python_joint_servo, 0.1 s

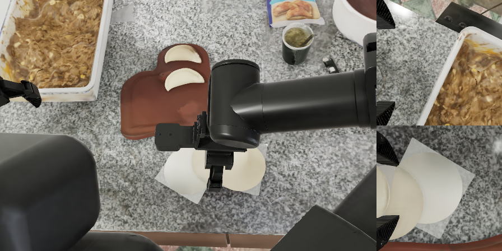R joints -79 -44 110 -122 -52 61 9, 302 -122 8, 1 16 -99, 100 1 1, 78. L joints -88 77 -103 -119 152 17 70, 385 318 143, 16 8 -98, 42 -91 -1, 105. Camera 21 -178 862, 41 12 -90, 4 -99 -12
right.servo_j([-1.387, -0.762, 1.926, -2.136, -0.914, 1.065, 0.159])
right.gripper.move(0.078)
left.servo_j([-1.539, 1.348, -1.800, -2.079, 2.654, 0.295, 1.220])
left.gripper.move(0.105)

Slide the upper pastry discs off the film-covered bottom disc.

right.servo_j([-1.395, -0.784, 1.944, -2.143, -0.902, 1.062, 0.173])
